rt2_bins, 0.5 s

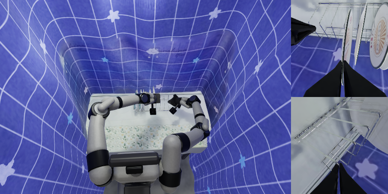R 529 -259 105, 40 58 -71, 33 63 70, 2. L 492 -133 226, 48 -22 -85, 12 98 -18, 3. Camera -124 -36 1270, 52 -3 -85, -6 -100 0

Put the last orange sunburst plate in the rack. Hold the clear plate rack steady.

0 128 128 128 128 128 128 255 133 127 113 128 128 128 255
